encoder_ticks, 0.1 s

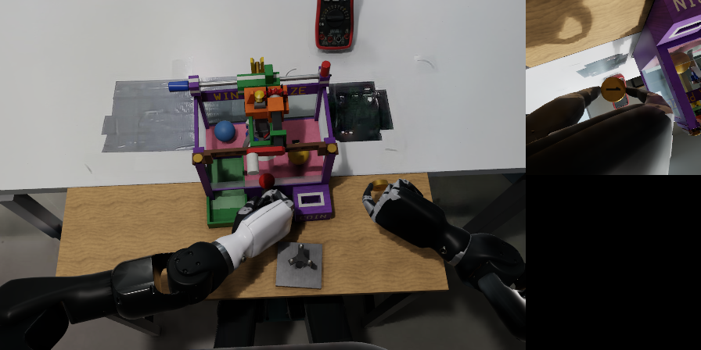R joints -23 -47 29 -1 -104 -10 -32, 461 -196 87, 85 20 -49, -3 94 34, 29, tips -6 86 169, -6 139 177, -16 97 119, -34 98 119, -51 98 109. L joints -55 31 -75 -11 107 -5 -22, 462 1 50, 88 2 -48, 1 -100 -2, 27, tips -14 94 170, -15 146 177, 1 103 122, 22 107 121, 38 110 118. Camera 149 -7 872, 40 1 -92, -3 -100 -3
1787,1510,2376,2034,859,1932,1686,29,-6,86,169,-6,139,177,-16,97,119,-34,98,119,-51,98,109,1420,2401,1195,1926,3261,1988,1797,27,-14,94,170,-15,146,177,1,103,122,22,107,121,38,110,118

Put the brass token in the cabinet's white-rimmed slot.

1787,1510,2376,2034,859,1932,1686,0,-6,86,169,-6,139,177,-16,97,119,-34,98,119,-51,98,109,1415,2425,1200,1847,3240,1966,1746,33,-14,94,169,-15,146,177,1,103,121,22,107,121,38,110,118
